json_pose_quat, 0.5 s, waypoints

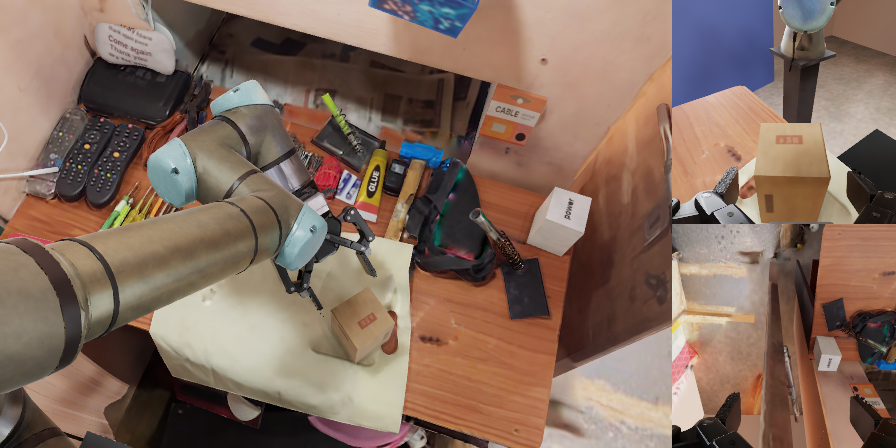R 371 -355 434, 49 2 -87, -3 100 1, 87. L 375 83 114, -49 -65 -57, -80 60 0, 87. Camera 131 18 909, 39 13 -91, 31 -95 0
{"right": {"position": [0.371, -0.355, 0.434], "rotation": [0.252, -0.011, 0.968, 0.009], "gripper": 0.087}, "left": {"position": [0.375, 0.083, 0.114], "rotation": [0.415, 0.395, -0.793, 0.206], "gripper": 0.087}}

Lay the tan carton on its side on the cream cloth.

{"left": {"position": [0.352, 0.053, 0.088], "rotation": [0.415, 0.396, -0.793, 0.206]}}
